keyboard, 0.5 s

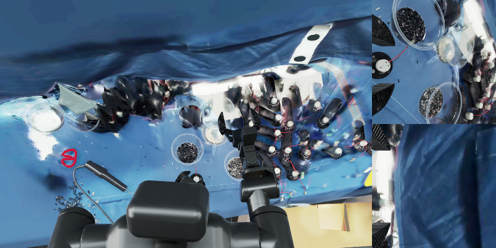R 200 1223 437, -13 27 95, 99 -2 14, 105. L 43 1344 178, 43 70 57, 80 0 -60, 61. Camera 1430, 0 96 29, 100 -1 0

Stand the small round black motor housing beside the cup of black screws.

L> d6 f22 w1 q2 x15
